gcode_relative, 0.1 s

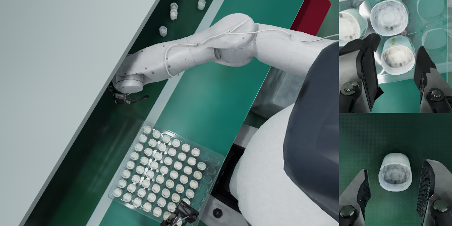R 558 -16 41, 28 19 -94, 55 -84 -1, 44. L 138 276 49, -4 -34 -94, -99 12 0, 28. Camera 266 103 1011, 9 -16 -98, -88 -48 0

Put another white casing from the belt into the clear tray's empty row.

T1 G91 G1 X0.0 Y0.0 Z0.0 A0.0 B0.0 C0.0 S38.9
T2 G91 G1 X0.0 Y0.0 Z0.0 A0.0 B0.0 C0.0 S0.0
